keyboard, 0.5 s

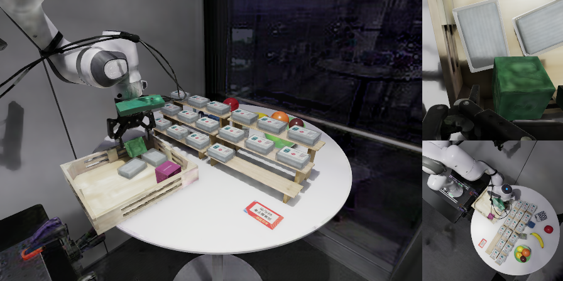R -259 394 690, -2 100 -1, -81 -2 -58, 83. Camera 453, -1 49 87, 100 1 0

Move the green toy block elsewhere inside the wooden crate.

> f2 x42
